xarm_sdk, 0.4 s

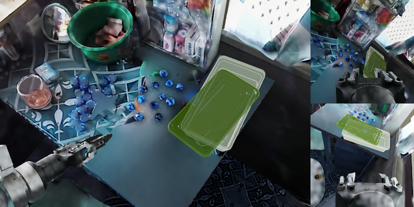R 341 -274 223, 37 53 -77, 93 -28 25, 59. L 304 362 212, 69 -58 -43, -25 -75 62, 40. Camera 12 184 861, 51 8 -86, 4 -100 -6
right.set_servo_cartesian([341.3, -274.2, 222.6, 162.0, -36.2, 83.8])
right.set_gripper_position(489)
left.set_servo_cartesian([304.3, 362.1, 212.3, 124.9, -41.4, 25.2])
left.set_gripper_position(338)

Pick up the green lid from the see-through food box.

right.set_servo_cartesian([370.5, -188.3, 193.5, 164.2, -26.1, 106.6])
right.set_gripper_position(481)
left.set_servo_cartesian([303.2, 318.5, 166.3, 110.7, -26.8, 35.7])
left.set_gripper_position(330)
